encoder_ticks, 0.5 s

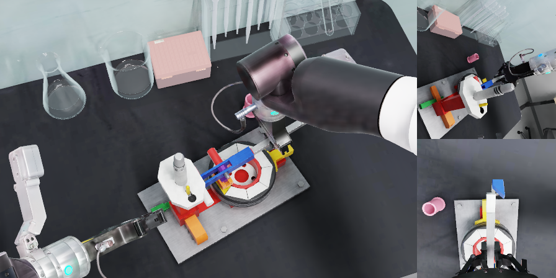R joints 110 9 -138 -63 -136 -20 -63, 518 -125 138, 4 -12 -99, -95 -30 -1, 11. L joints -17 62 23 -120 -129 42 23, 390 104 230, 38 -76 -52, -20 -62 76, 19. Camera 93 86 1089, 42 -10 -90, -23 -97 0
3297,2156,479,1329,495,1816,1333,11,1860,2752,2306,687,580,2523,2311,19

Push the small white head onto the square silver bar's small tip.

3279,2180,488,1340,507,1849,1342,0,1860,2752,2306,687,580,2523,2311,18
